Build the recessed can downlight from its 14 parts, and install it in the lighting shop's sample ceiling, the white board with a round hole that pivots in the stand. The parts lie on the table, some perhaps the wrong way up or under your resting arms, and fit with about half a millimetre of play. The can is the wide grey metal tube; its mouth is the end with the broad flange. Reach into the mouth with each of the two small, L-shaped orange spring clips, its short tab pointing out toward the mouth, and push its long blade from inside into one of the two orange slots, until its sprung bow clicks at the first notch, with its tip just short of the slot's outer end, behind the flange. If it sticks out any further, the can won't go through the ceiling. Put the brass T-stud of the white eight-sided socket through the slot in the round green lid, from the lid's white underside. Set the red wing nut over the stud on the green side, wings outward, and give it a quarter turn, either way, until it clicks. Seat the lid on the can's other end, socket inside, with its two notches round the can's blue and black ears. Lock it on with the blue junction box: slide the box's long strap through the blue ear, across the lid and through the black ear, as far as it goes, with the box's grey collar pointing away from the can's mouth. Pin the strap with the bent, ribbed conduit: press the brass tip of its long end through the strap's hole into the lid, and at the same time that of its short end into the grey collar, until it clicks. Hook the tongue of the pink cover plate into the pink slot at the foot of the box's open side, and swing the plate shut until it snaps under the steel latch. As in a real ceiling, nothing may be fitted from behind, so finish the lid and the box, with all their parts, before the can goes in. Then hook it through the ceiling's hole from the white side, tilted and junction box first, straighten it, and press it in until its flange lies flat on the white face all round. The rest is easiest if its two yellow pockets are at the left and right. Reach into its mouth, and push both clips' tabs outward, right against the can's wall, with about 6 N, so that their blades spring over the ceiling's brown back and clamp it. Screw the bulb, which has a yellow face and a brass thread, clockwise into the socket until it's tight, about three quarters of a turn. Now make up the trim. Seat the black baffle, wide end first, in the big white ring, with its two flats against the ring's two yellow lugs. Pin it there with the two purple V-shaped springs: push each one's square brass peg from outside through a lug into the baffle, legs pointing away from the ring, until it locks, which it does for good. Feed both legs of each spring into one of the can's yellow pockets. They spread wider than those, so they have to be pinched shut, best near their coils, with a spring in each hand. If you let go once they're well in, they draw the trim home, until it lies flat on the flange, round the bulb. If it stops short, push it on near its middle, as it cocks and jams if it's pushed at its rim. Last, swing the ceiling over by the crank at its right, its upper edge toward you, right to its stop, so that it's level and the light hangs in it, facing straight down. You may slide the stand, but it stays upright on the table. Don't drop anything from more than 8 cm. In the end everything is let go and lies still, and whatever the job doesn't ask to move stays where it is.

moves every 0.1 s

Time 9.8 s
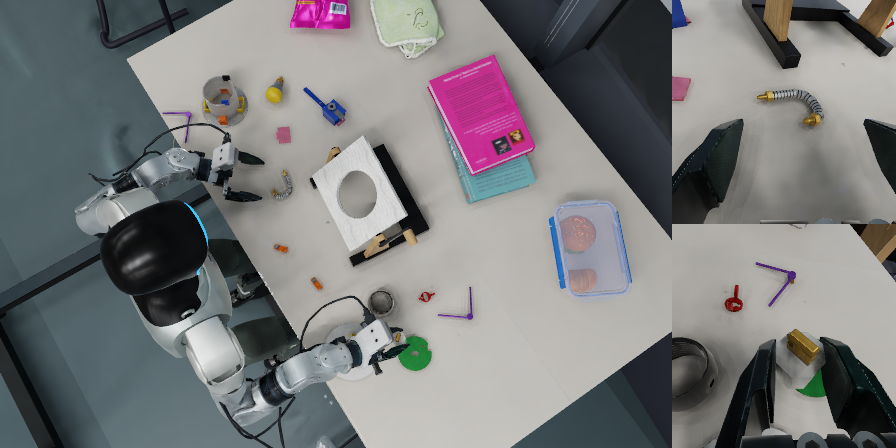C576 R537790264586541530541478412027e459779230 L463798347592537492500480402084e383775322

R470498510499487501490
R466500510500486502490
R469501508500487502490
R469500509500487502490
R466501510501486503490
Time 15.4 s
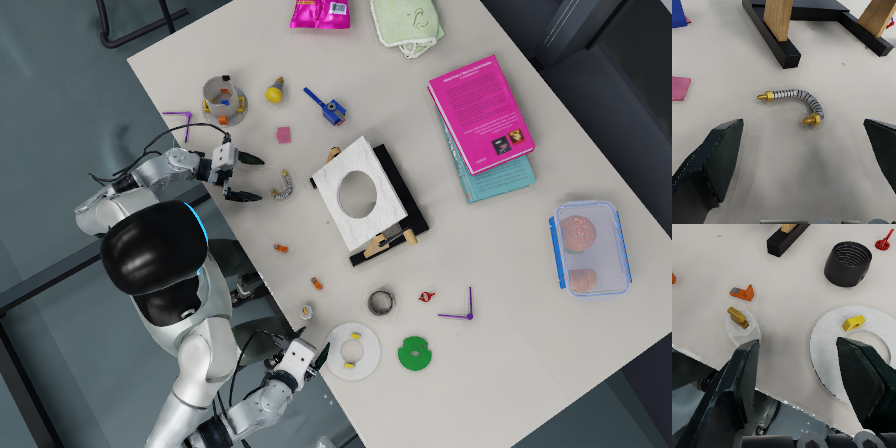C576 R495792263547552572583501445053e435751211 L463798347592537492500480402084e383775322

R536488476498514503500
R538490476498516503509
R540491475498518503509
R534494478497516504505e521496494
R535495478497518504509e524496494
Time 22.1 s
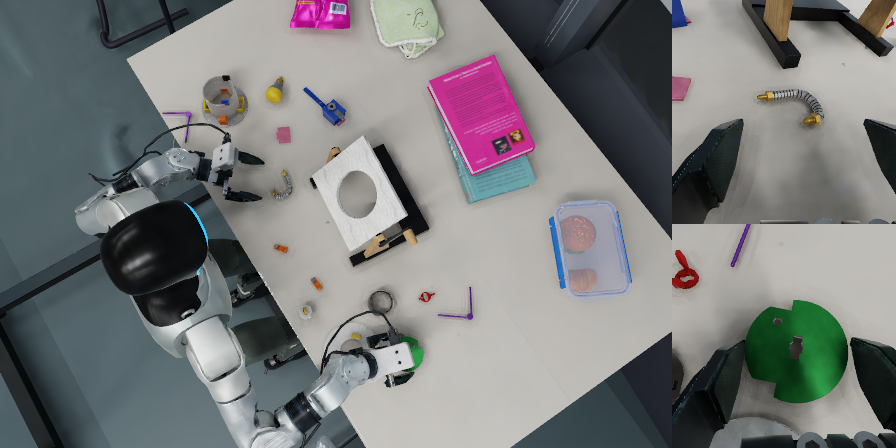C576 R540800255575562523527503404070e471763218 L463798347592537492500480402084e383775322

R500471509503481482490
R498472510502481483490
R496474510501480484490
R494476510501479486490
R493478510500478487490
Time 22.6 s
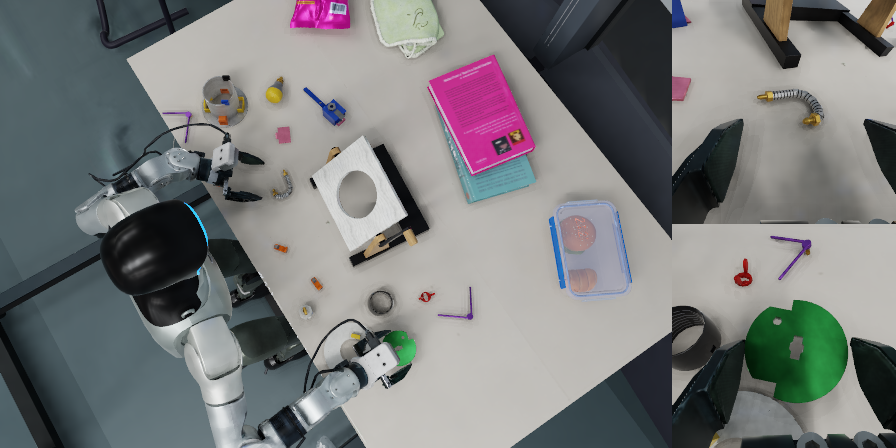C576 R536795258574551545552499415070e465759213 L463798347592537492500480402084e383775322

R491480510499478488490
R490483509498479489490
R489484509498479490490
R487486508497479492490
R486487507496478493490
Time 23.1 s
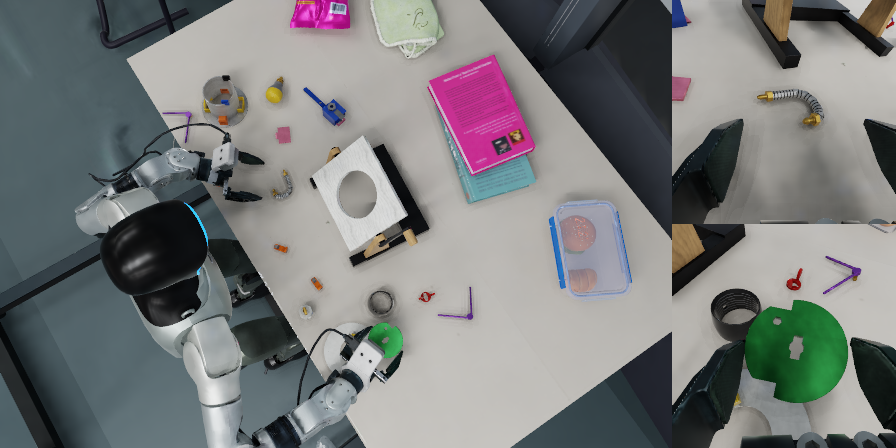C576 R528791263557546568579490440070e463755210 L463798347592537492500480402084e383775322

R485489507496478494490
R485490506496478494490
R484492505496478495490
R483493504495478496490
R482494503495479497490
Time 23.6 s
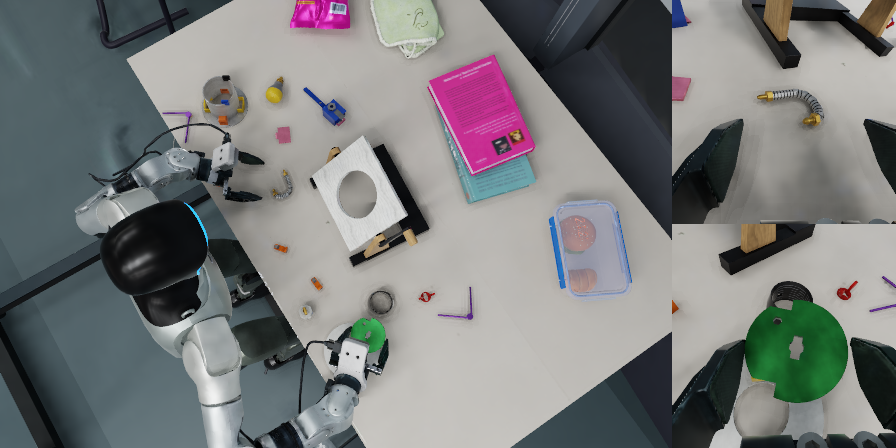C576 R518790265532551580595485471070e464751209 L463798347592537492500480402084e383775322

R482495502495479498490
R482495501495479499490
R481496501494479499490
R480497500494479500490
R480498499494479500490
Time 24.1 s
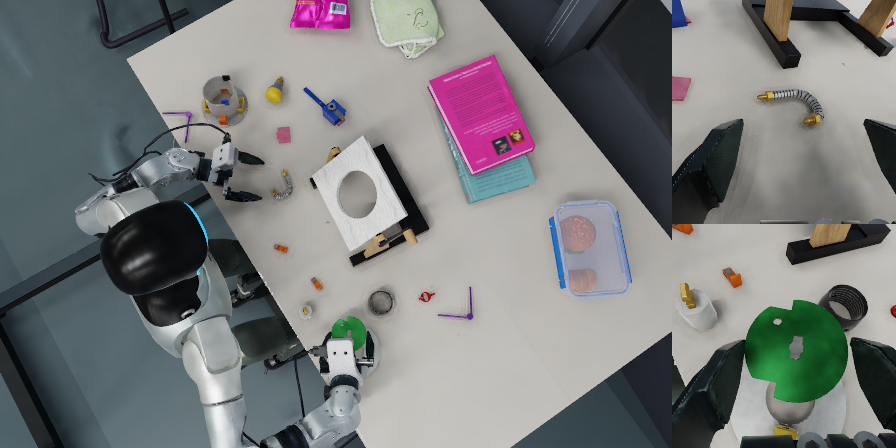C576 R508790265504559581599487505070e467747209 L463798347592537492500480402084e383775322

R481499497494479501490
R481499497493479501490
R488498497496486500490
R489498497497488501490
R490498497497488501490
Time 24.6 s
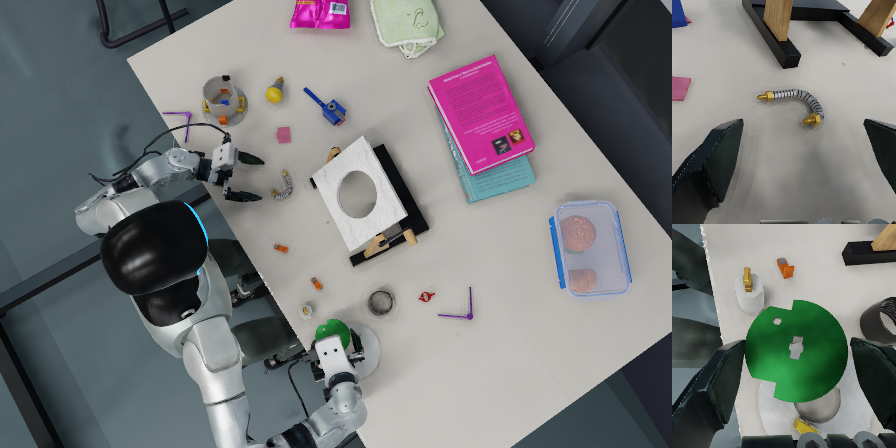C576 R500791264482565574595492530070e470745210 L463798347592537492500480402084e383775322

R490498497496488501490
R495498498498492500490
R496497498498493500490
R496497498498493500490
R495498497498493500490
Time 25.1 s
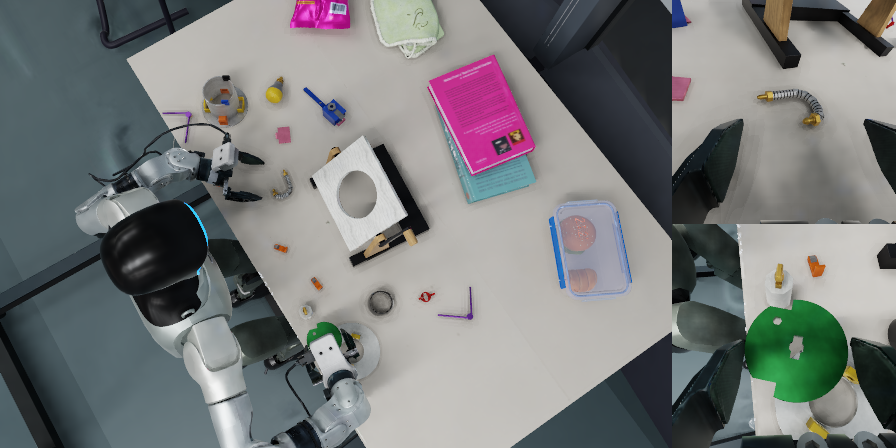C576 R496791262470568567590498543070e472743211 L463798347592537492500480402084e383775322

R495498498498492500490
R495498498498492500490
R498498498498494499490
R500498499500497499490
R503497500
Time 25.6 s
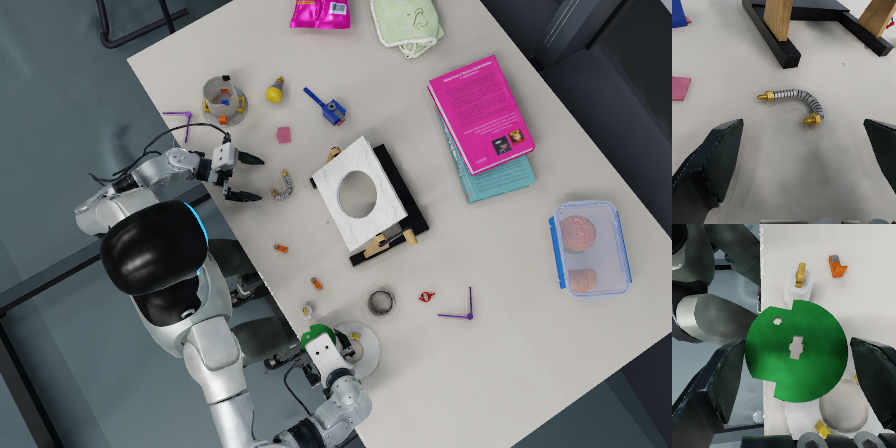C576 R493791261463570562587501550070e473743211 L463798347592537492500480402084e383775322

R504497501
R504497501
R503497501
R503497501
R503497501
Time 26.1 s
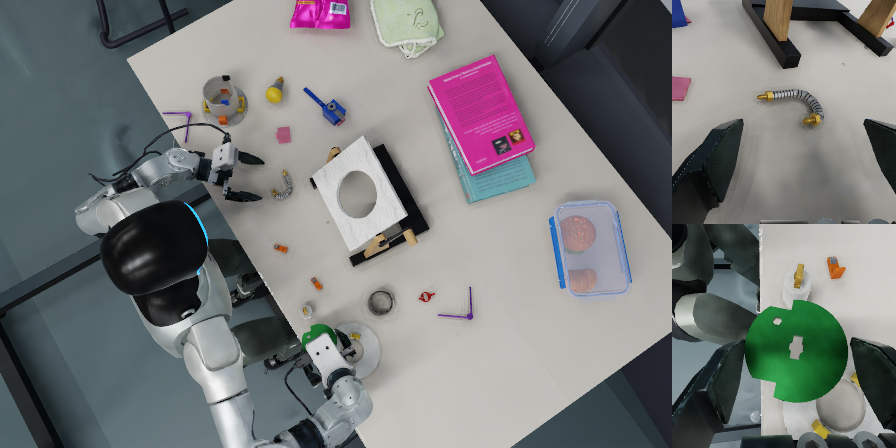C576 R494791261464569562586500551070e473743211 L463798347592537492500480402084e383775322

R502498501
hold
hold
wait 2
R494500510
R489500521
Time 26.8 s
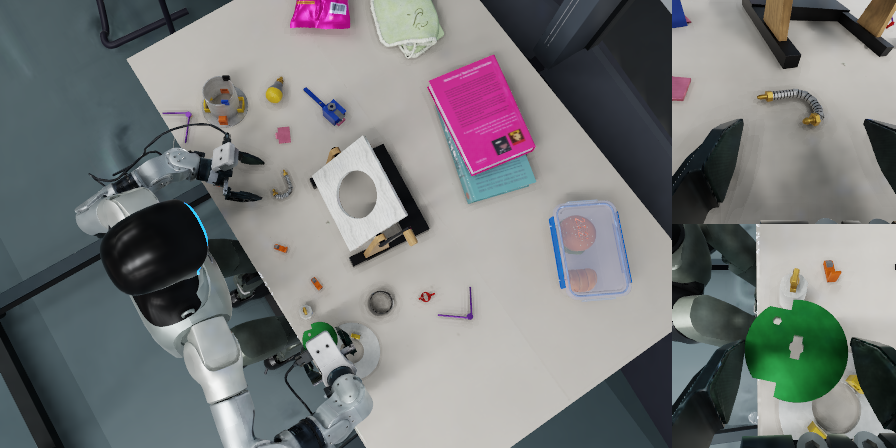C576 R494790262464569563586499550070e473743211 L463798347592537492500480402084e383775322

R484501526
R484503524499499501490
R487503518
R489503514
R490503511
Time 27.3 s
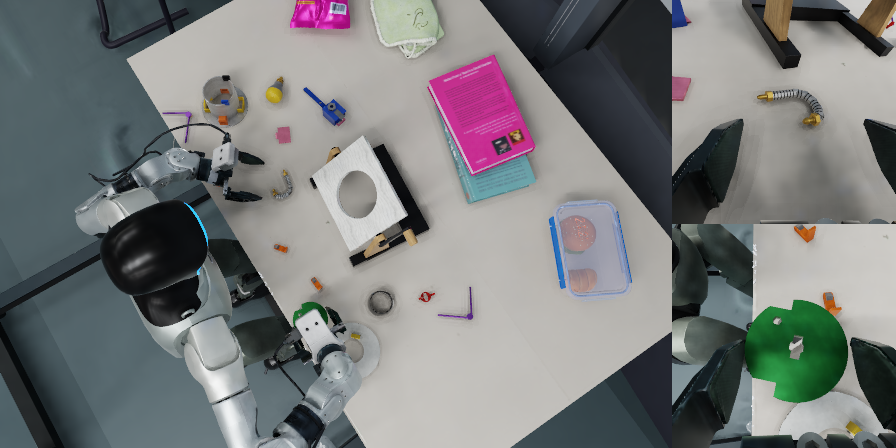C576 R489790273464569563586498551070e475742213 L463798347592537492500480402084e383775322

R492503510
R493502508
R493502507499499500490
R493502507
R494502506
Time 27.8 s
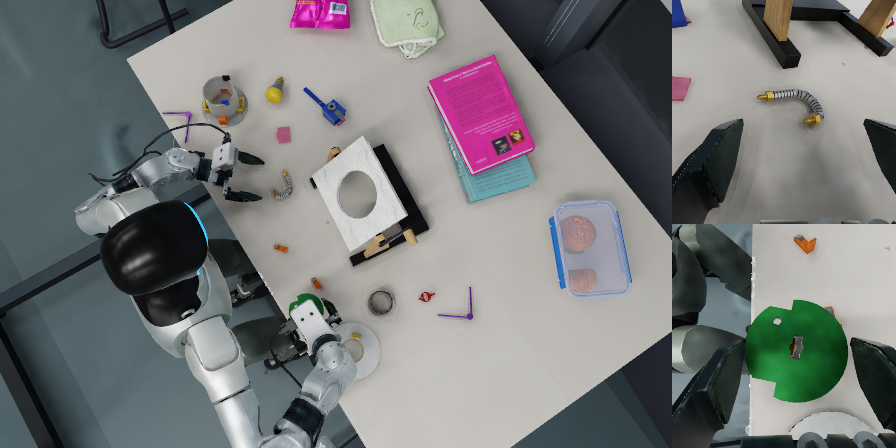C576 R487790277464569563586498551070e477742213 L463798347592537492500480402084e383775322

R496505502
R497507500
R498506500
R499504499
R499503499
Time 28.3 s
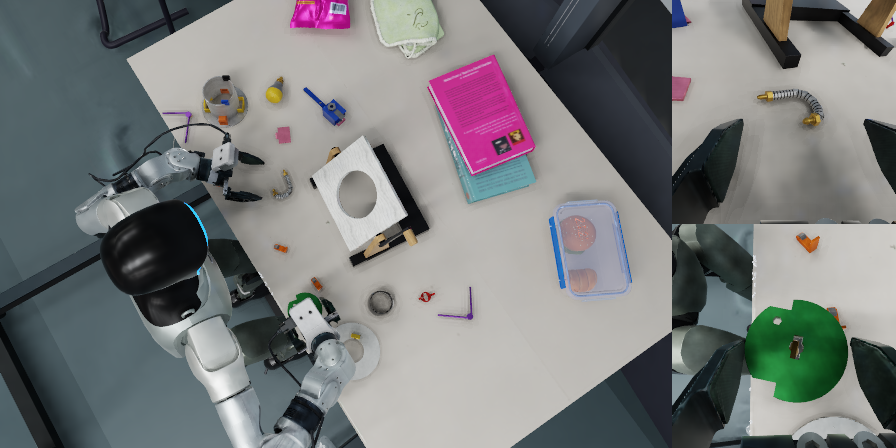C576 R486791277464570562586499552070e477743214 L463798347592537492500480402084e383775322

R499502500
R499502500
R498502500
hold
hold
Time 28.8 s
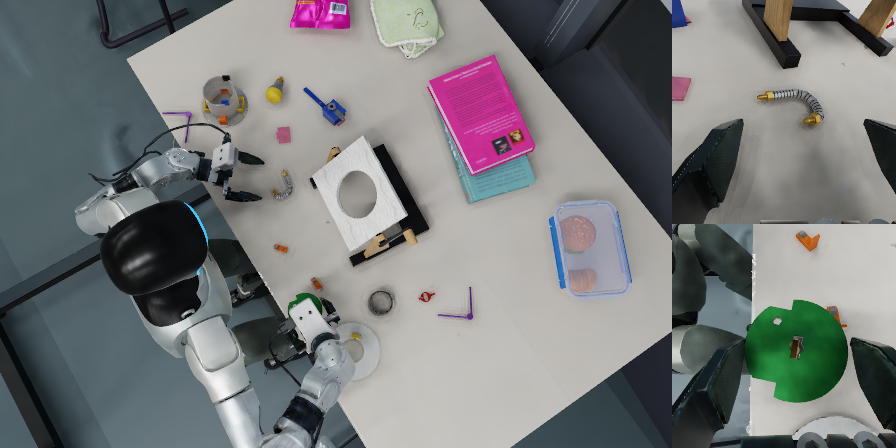C576 R486792277464570562586499552070e477743213 L463798347592537492500480402084e383775322

hold
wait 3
R500500497
R501500495
R502499496
R503499499
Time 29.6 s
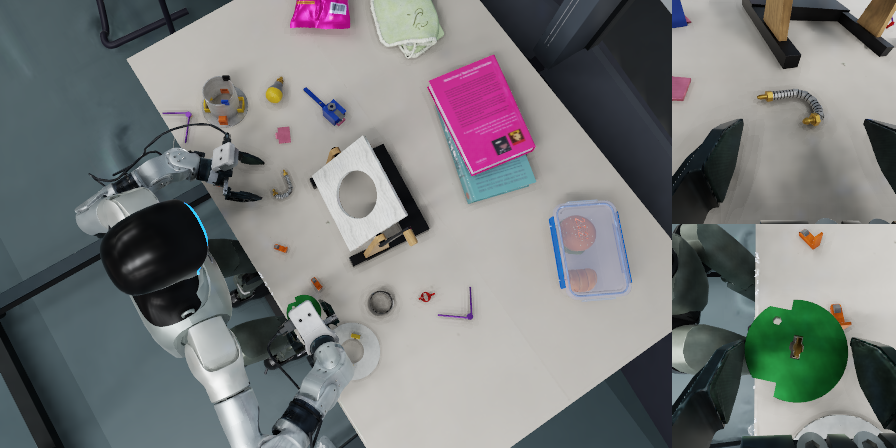C576 R486792276464569562586499551070e476743213 L463798347592537492500480402084e383775322

R502499499
R502499499
R502499500
R502499500
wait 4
R500500502
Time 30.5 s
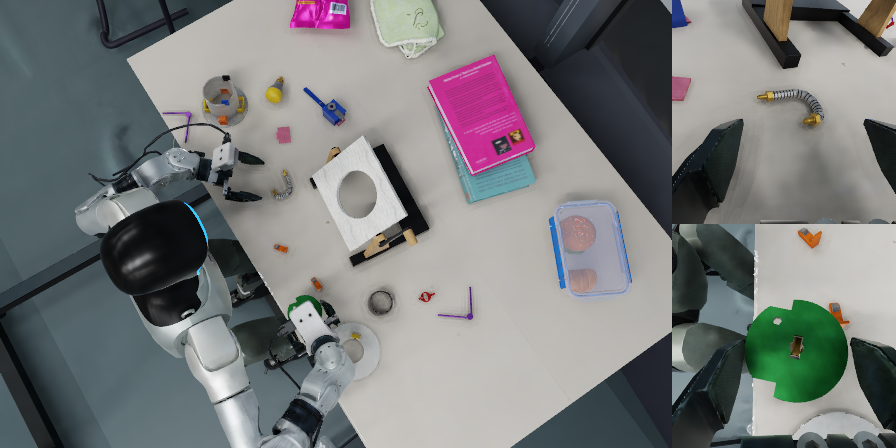C576 R486792276464570562586498552070e476743213 L463798347592537492500480402084e383775322

R500500504
R500500503
R498501501
R498501501
R498500501
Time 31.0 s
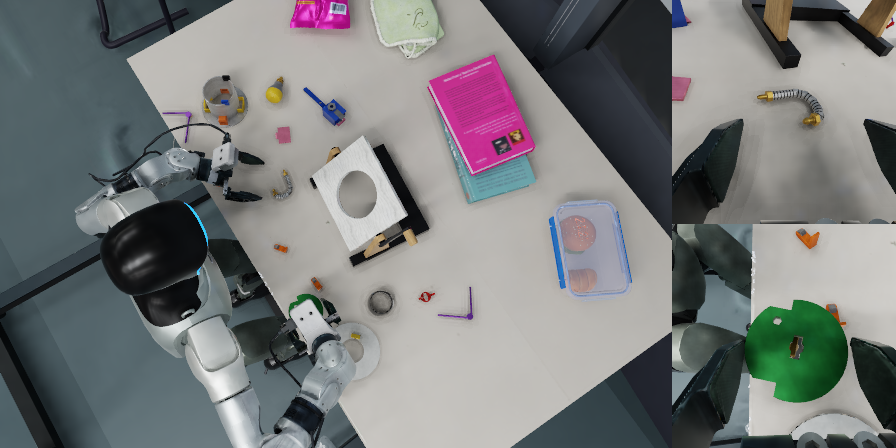C576 R487792277464570562586498552070e477743213 L463798347592537492500480402084e383775322

R498500501
hold
hold
hold
R500500498
R500501496
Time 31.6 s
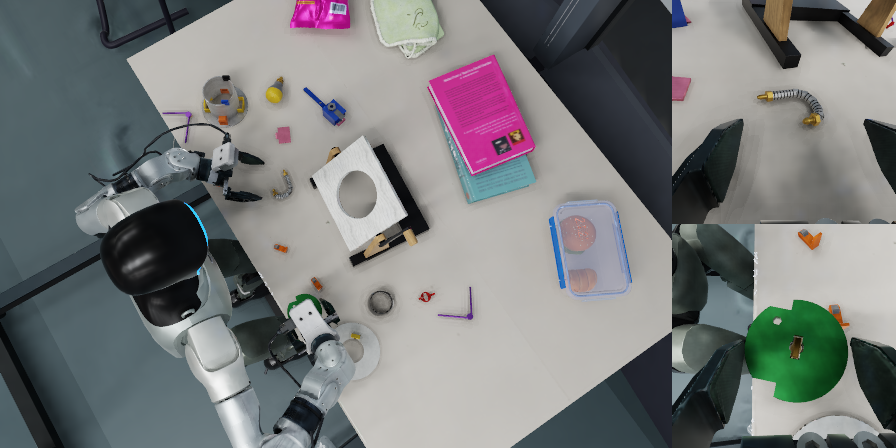C576 R486792277463570562586499552070e477743213 L463798347592537492500480402084e383775322

R501500497
R503499499
R502501499
R502503499
R501505499
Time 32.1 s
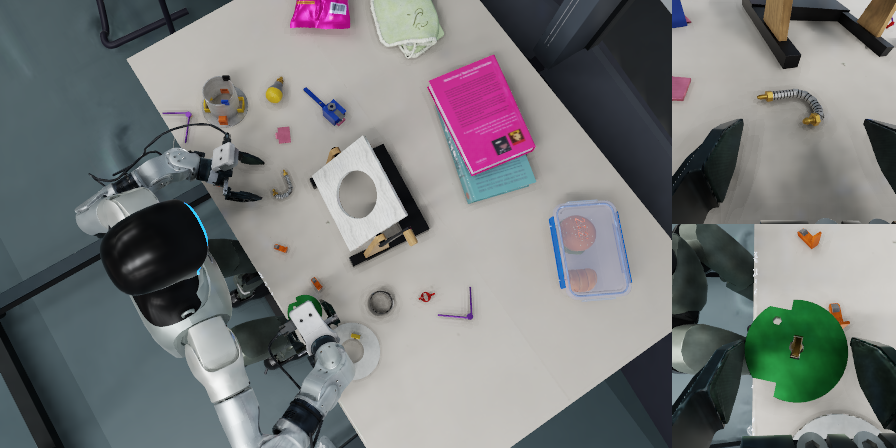C576 R486792276464569562586499551070e476743213 L463798347592537492500480402084e383775322

R501506499
R501505499
R501504497
R502504496
R502504496
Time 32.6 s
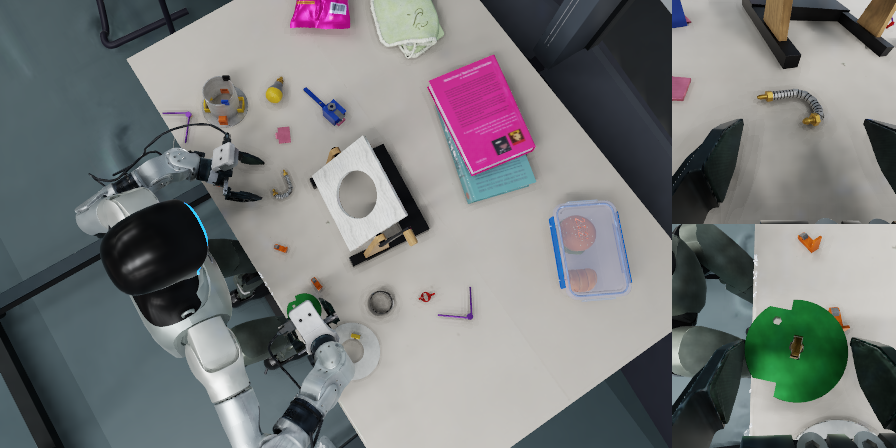C576 R486793277463568563585498552070e476744213 L463798347592537492500480402084e383775322

R502504496
R502504496
R502504497
R501504497
R501503498
R500503497
R500503497
R500503498
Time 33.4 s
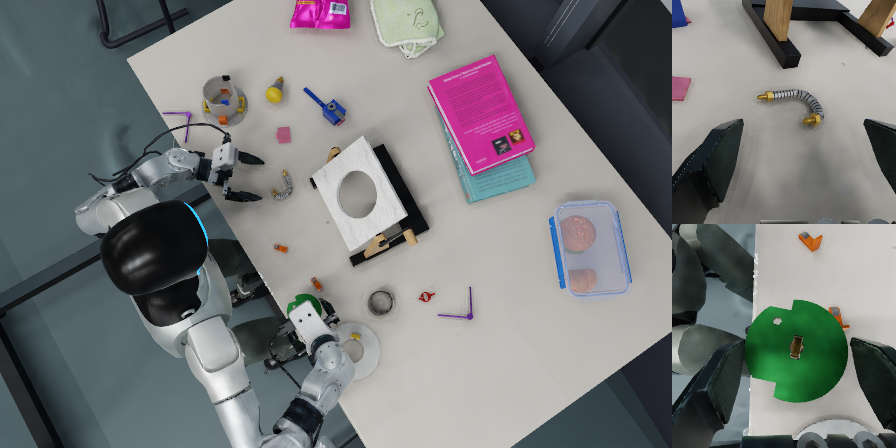C576 R486793277463568563585497553070e476744213 L463798347592537492500480402084e383775322

R500503498
R500503498
R500503497
R500503497
R500503498
R500503498
R500499498
R500495497
R501491498
R500487501
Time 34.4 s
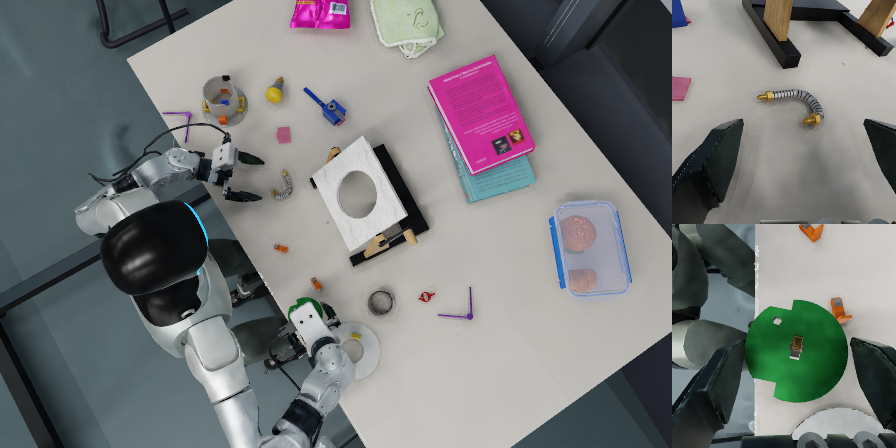C576 R487792275464571561586500551070e476742213 L463798347592537492500480402084e383775322

R500488504
R499490505503499500490
R505494495503499500490
R511495485503498500490
R515496480503499499490
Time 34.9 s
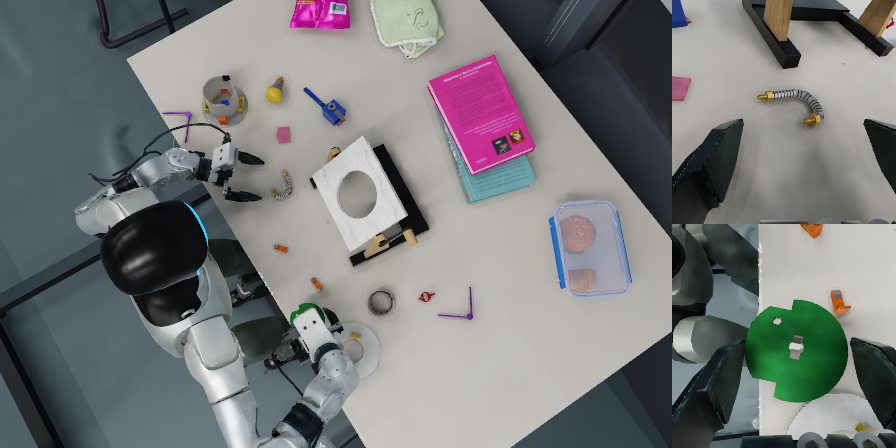C576 R488791271463570561586501551070e475741212 L463798347592537492500480402084e383775322

R515495483503499498490
R512496486502499498490
R508495493503499498490
R506496495503499499490
R506496495503499499490
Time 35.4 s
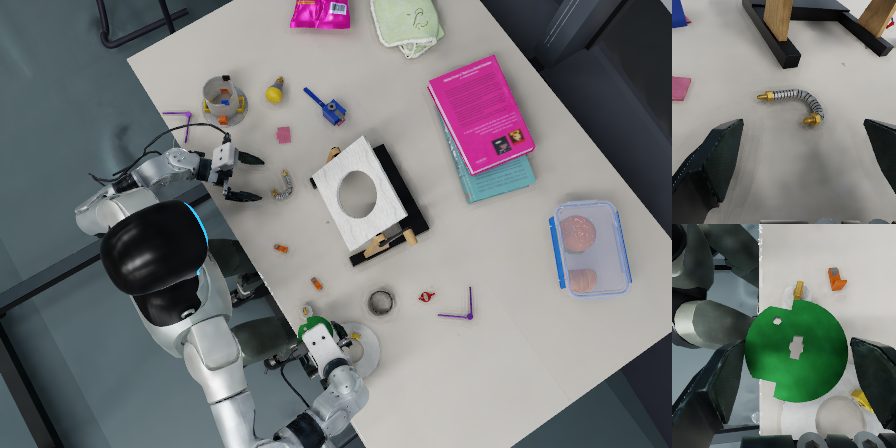C576 R492791265463570561586501551070e474742212 L463798347592537492500480402084e383775322

R507496495
R506496495
R506496496502499498490
R506495497502499498490
R506495498503499498490
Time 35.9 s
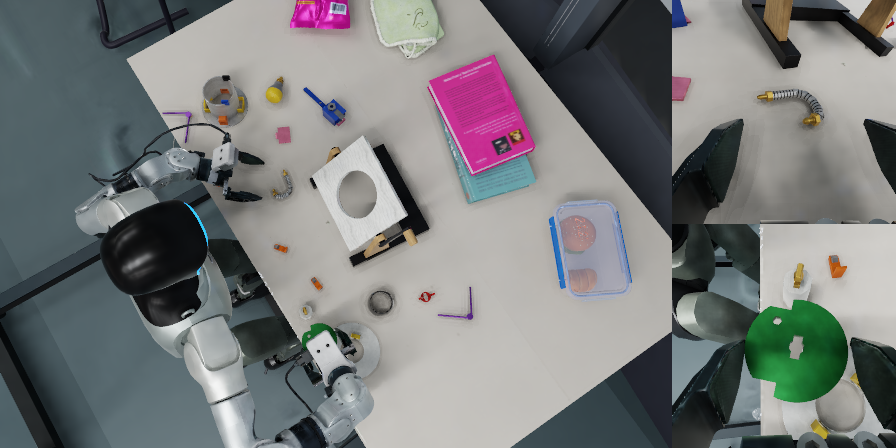C576 R494791262463571560586501551070e474743212 L463798347592537492500480402084e383775322

R505495500503499498490
R503495502503499499490e503495501
R502496503e503494501
R501496503
R502496504503500499490
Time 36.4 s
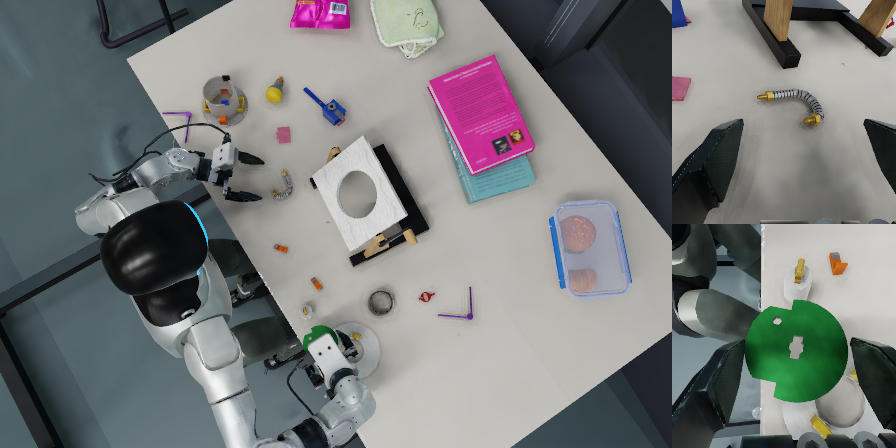C576 R494791261462570560585501552070e474742212 L463798347592537492500480402084e383775322

R502495504503500498490
R502496503
R501497502
R500498501
hold
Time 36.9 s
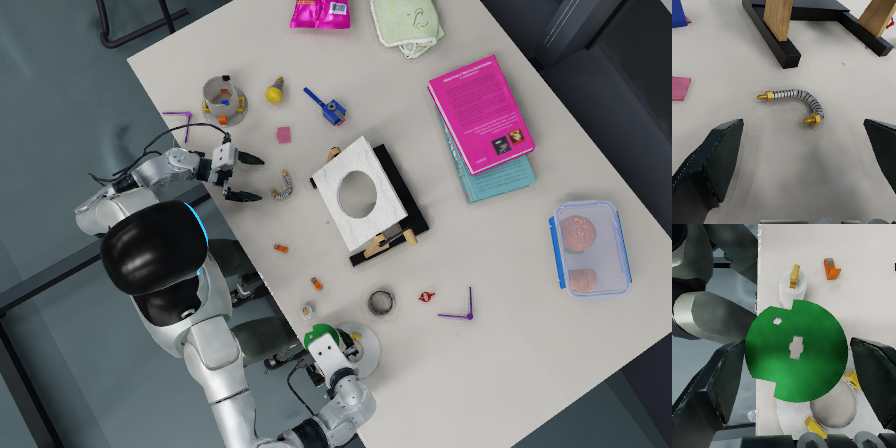C576 R495790262463569562585499552070e474742212 L463798347592537492500480402084e383775322

hold
hold
hold
R494501511
R488501521
R483503525
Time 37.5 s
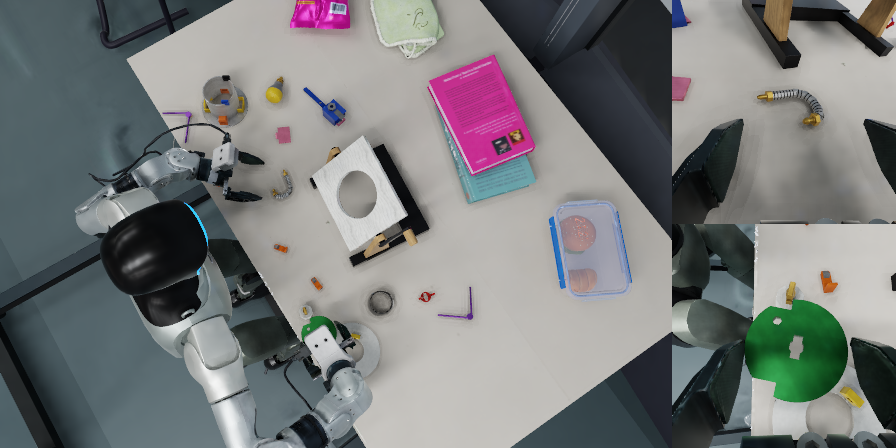C576 R493790266464569563585497552070e475741212 L463798347592537492500480402084e383775322

R484504523
R487503518
R490503514
R491503511
R492503510
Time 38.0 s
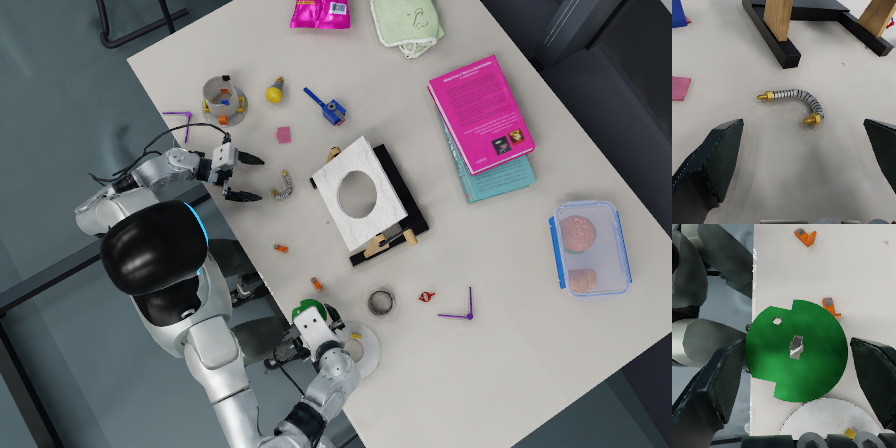C576 R488790274464569563586498552070e476740213 L463798347592537492500480402084e383775322

R493503507
R494503507
R495503506499501501490
R496503505
R497505502
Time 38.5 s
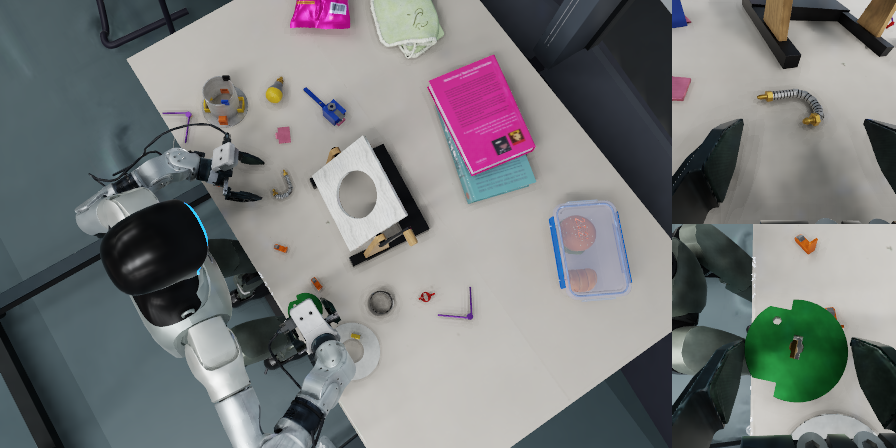C576 R487790277464569562586498551070e477741214 L463798347592537492500480402084e383775322

R498506501
R498505500
R499504499
R500503499
R500503499
R500502499
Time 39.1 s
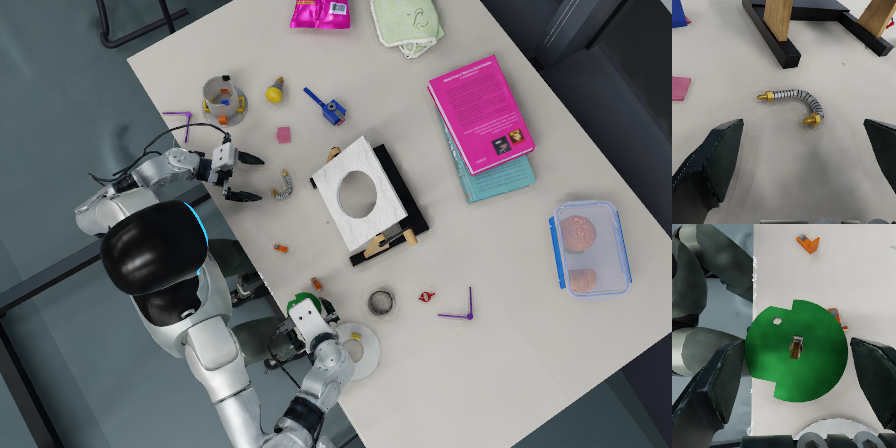C576 R486791277464569563586499551071e477742214 L463798347592537492500480402084e383775322

hold
hold
hold
R500501498
R501501497
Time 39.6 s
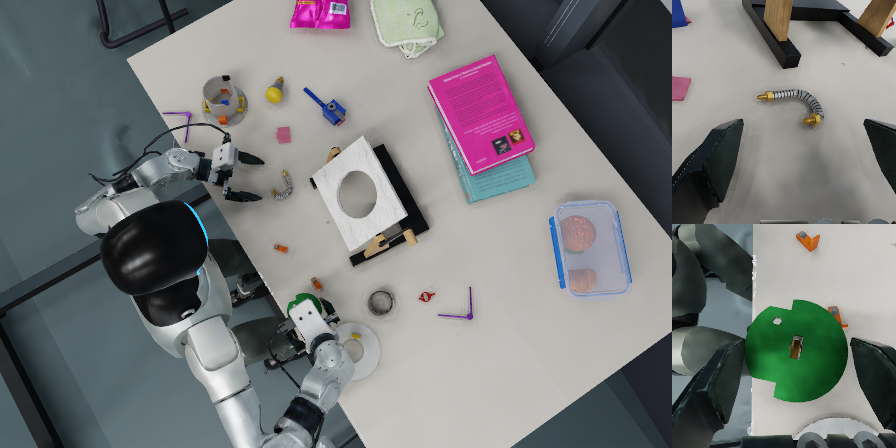C576 R486792277464569562586499551071e477742214 L463798347592537492500480402084e383775322

R501500498
hold
hold
hold
R500499498
R500499497
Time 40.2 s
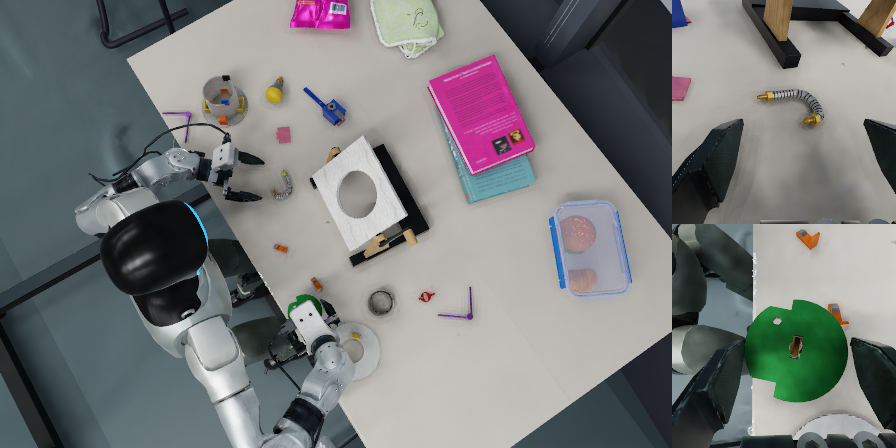C576 R486792276464569563586499551071e477742213 L463798347592537492500480402084e383775322

R500499498
hold
hold
hold
hold
hold
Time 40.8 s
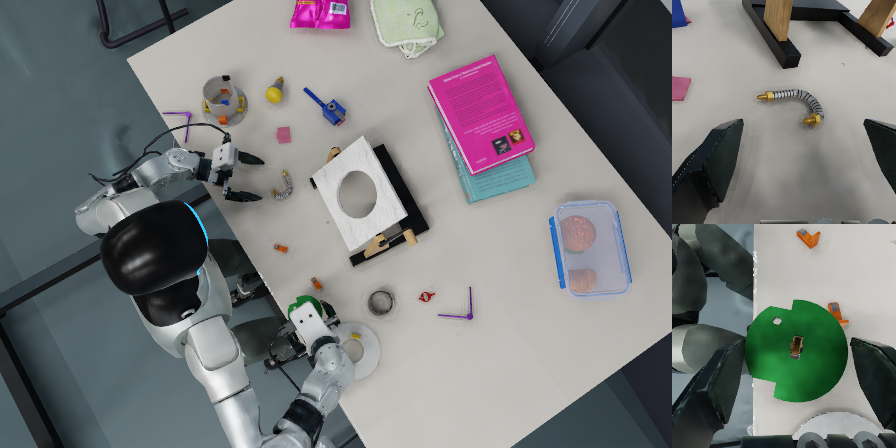C576 R486792276464569563586499551071e477741213 L463798347592537492500480402084e383775322

hold
hold
R500500500
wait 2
R500502500
R500504500
R500506500
R500507499
R500505499
R500504498
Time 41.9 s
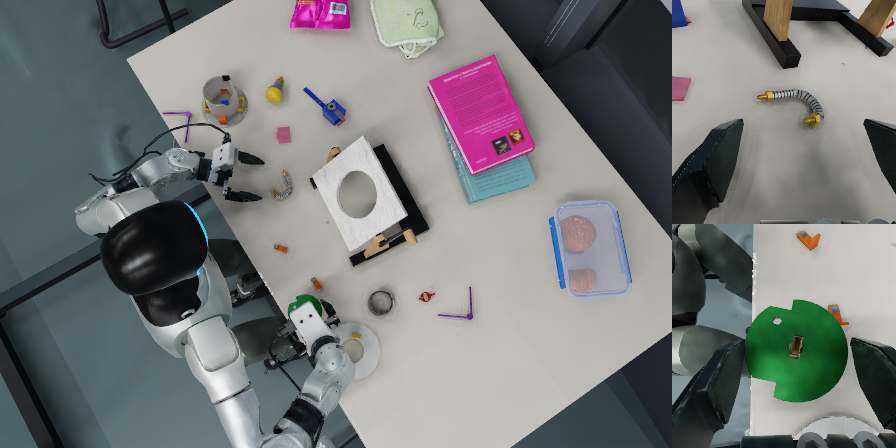C576 R486793277464568564586498551071e477743213 L463798347592537492500480402084e383775322

R500504498
R500504498
R500504498
R500504497
R500503497
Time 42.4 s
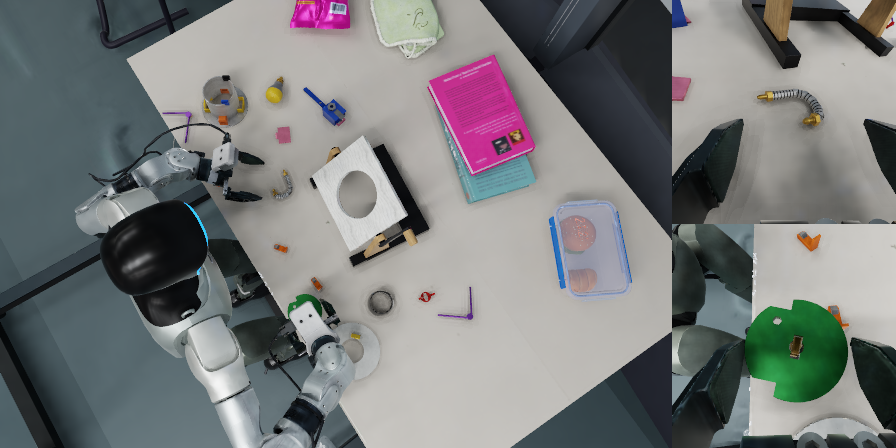C576 R486793277464568564585497552071e477743213 L463798347592537492500480402084e383775322

R500503497
R499503498
R500503498
R500503497
R500503497
R500503498
R500499498
R500495498
R500491498
R500487500
R500488503
R500490505503498499490
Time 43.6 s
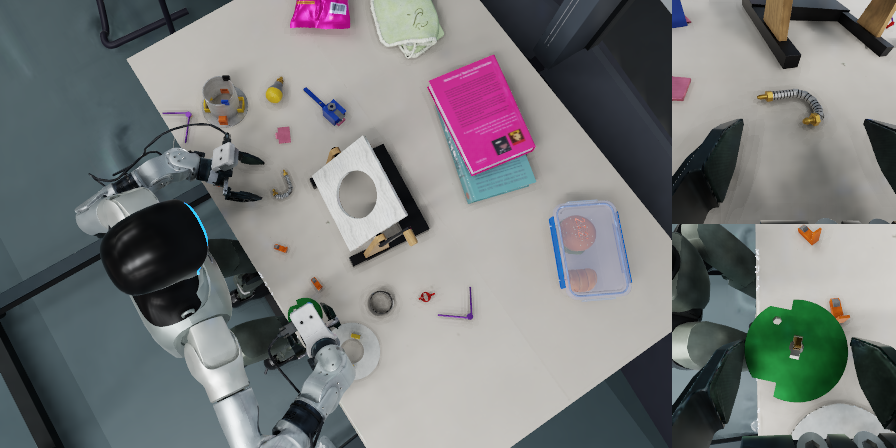C576 R487791275464570561587500550071e476739213 L463798347592537492500480402084e383775322

R505494495
R511495485
R511496488
R511495489503500498490
R510496488
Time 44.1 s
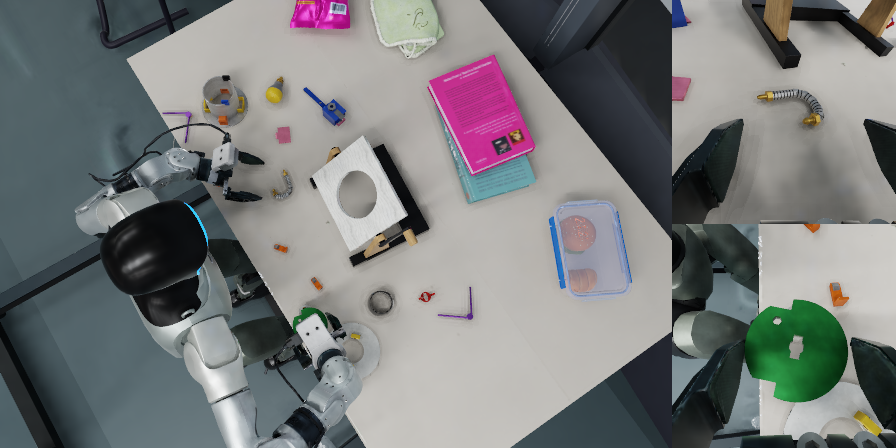C576 R489791269463570561586501551071e475740212 L463798347592537492500480402084e383775322

R512496487
R509496494502499498490
R507496495
R506496495
R507496494
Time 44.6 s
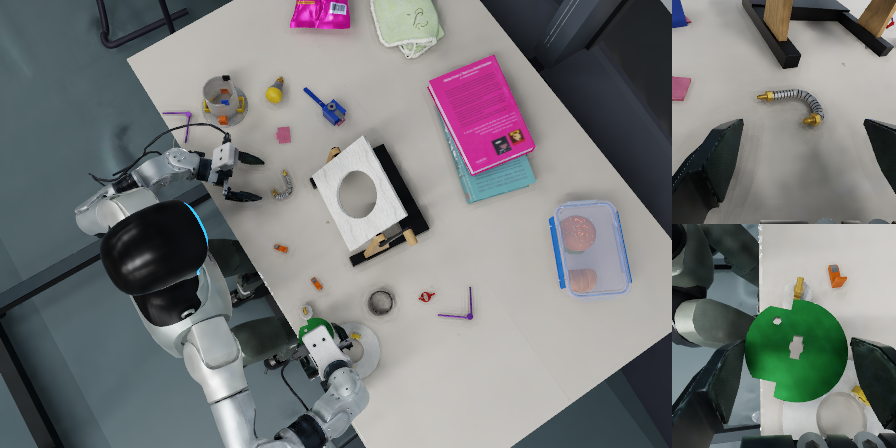C576 R492791264463570561586501551071e474740212 L463798347592537492500480402084e383775322

R507496495
R506496496
R506496496503499499490
R506496497
R505496499
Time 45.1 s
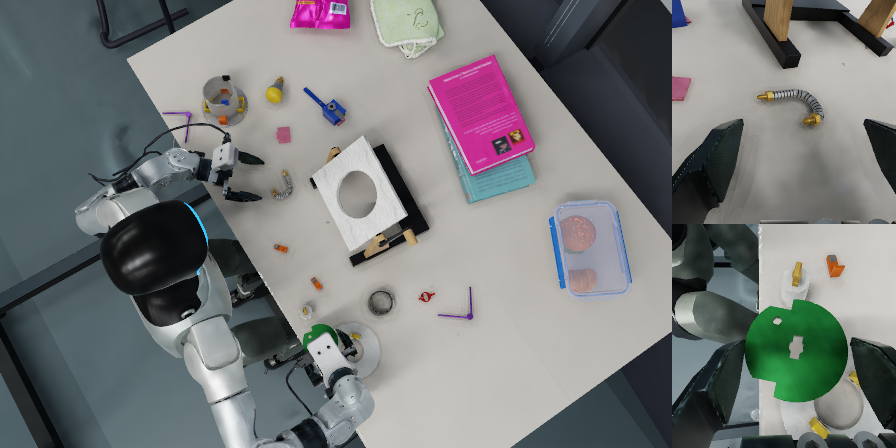C576 R494791261463570561586500551071e474742212 L463798347592537492500480402084e383775322

R502496501
R501496502
R501495503
R501495503
R501496503
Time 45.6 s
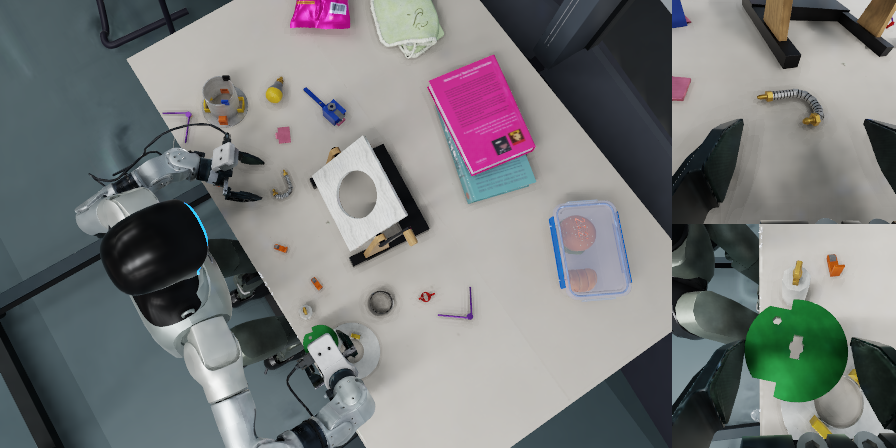C576 R495791261463570562586500551071e474742212 L463798347592537492500480402084e383775322

R501497502
R501498502
R501498501
hold
hold
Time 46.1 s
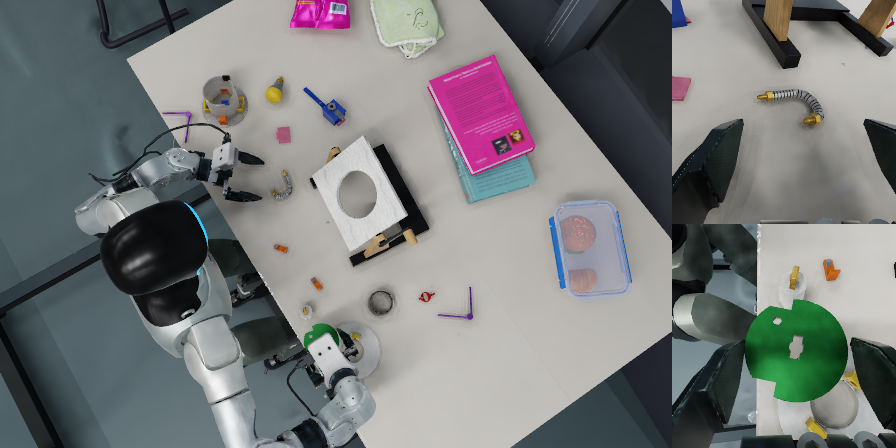C576 R495790262464569563586499551071e474742212 L463798347592537492500480402084e383775322

hold
hold
R494501510
R488501521
R484502527
R484503524
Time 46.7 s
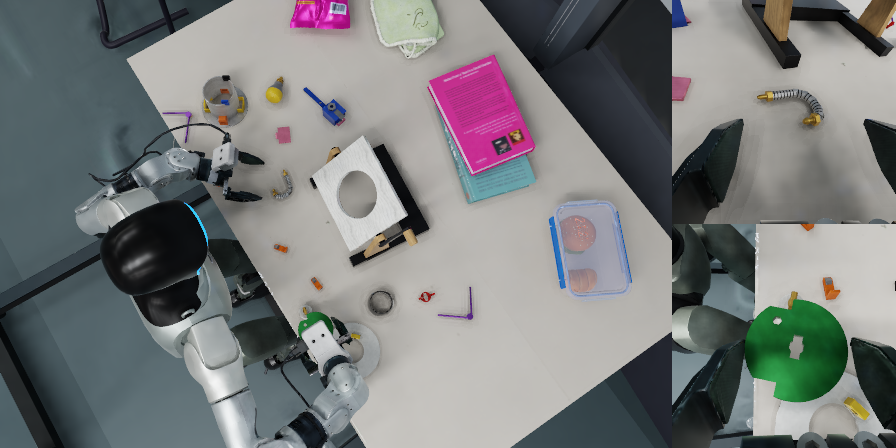C576 R492790267463569563586498551071e475741212 L463798347592537492500480402084e383775322

R487503518
R489503514
R491502512
R492502511
R493502508
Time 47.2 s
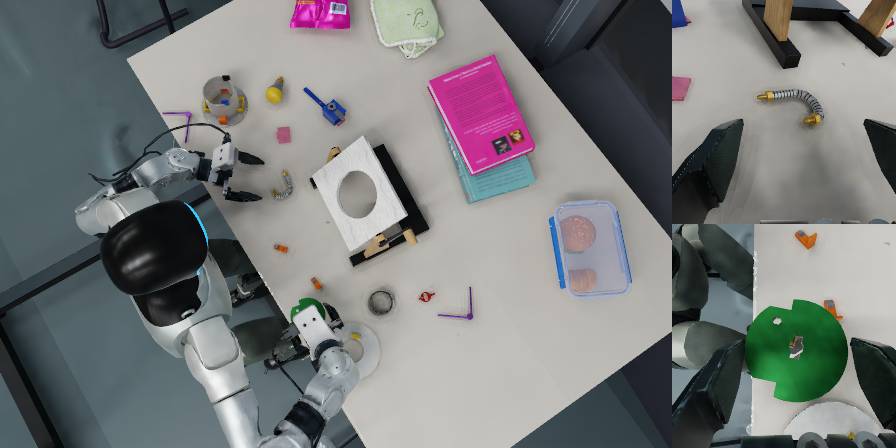C576 R488790275464569563586499551071e476740213 L463798347592537492500480402084e383775322

R494503507
R494502507
R495502506
R496504503
R498506501
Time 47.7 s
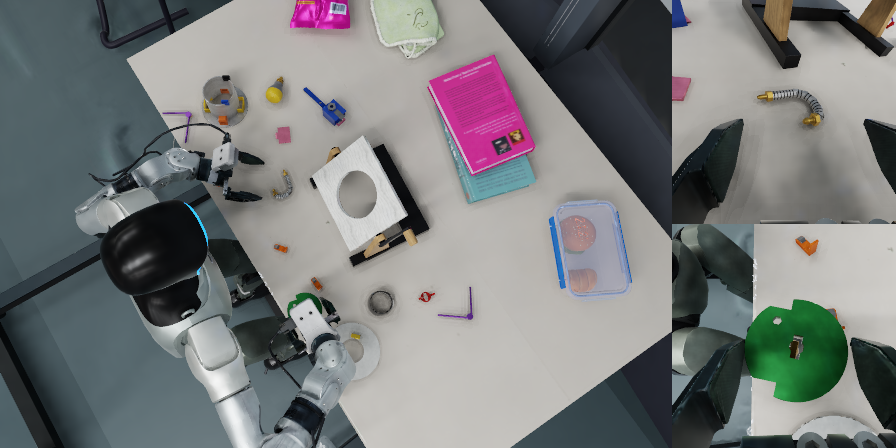C576 R486790277463569563586499551071e477741214 L463798347592537492500480402084e383775322

R499505500
R500504499
R500503499
R499502500
hold
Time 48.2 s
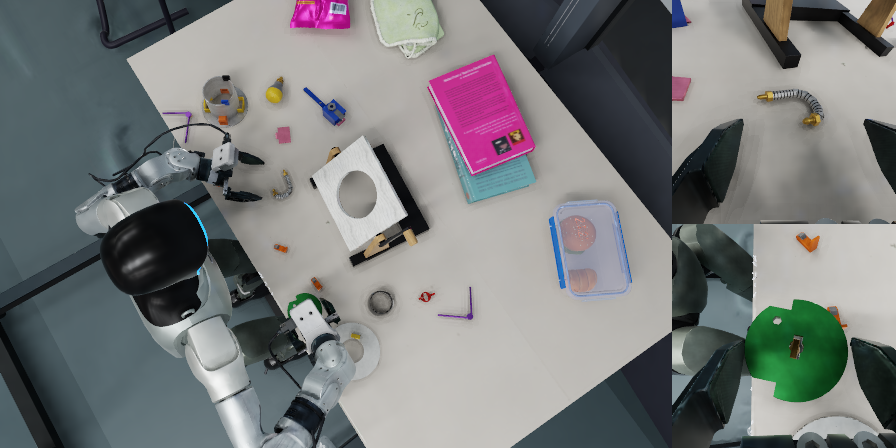C576 R486791277463569562586499551071e477742214 L463798347592537492500480402084e383775322

hold
hold
hold
hold
hold
R500500498
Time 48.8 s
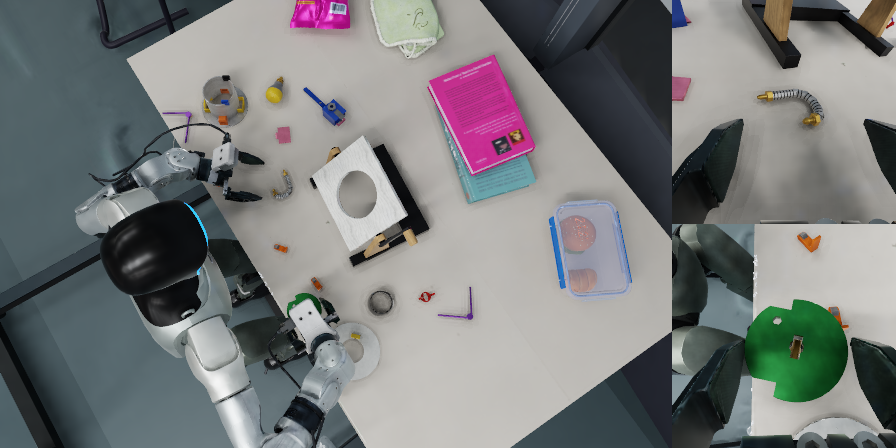C576 R486792277463569562586499552071e477742214 L463798347592537492500480402084e383775322

R501500495500500499490
R502500496
R503499497
R503499499
R502500499
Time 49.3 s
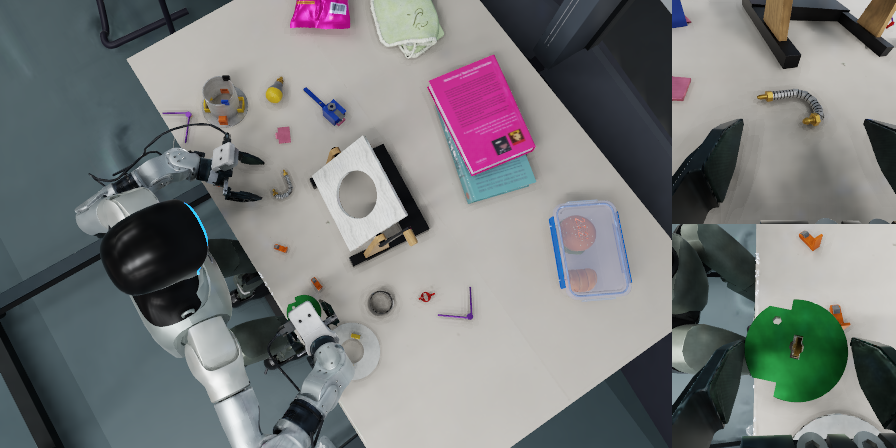C576 R486792276464569562586498552071e477741213 L463798347592537492500480402084e383775322

hold
R501501498
hold
hold
hold
